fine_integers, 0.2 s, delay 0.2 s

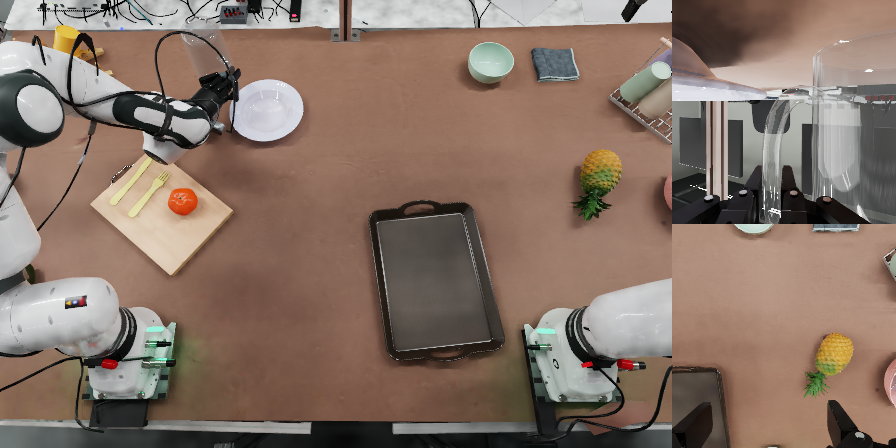R 520 -545 477, -10 1 -99, 8 -100 -2, 89. L 739 329 102, 88 -46 -12, 46 89 0, 16. Camera -89 14 1026, 36 2 -93, 0 -100 -2
52027,-54456,47744,-31201,-1278,1570,8923,73904,32948,10223,4033,16544,-3620,1644

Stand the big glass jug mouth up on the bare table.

52026,-54453,47749,-31201,-1279,1569,8925,73850,32998,11309,4144,16555,-3612,0
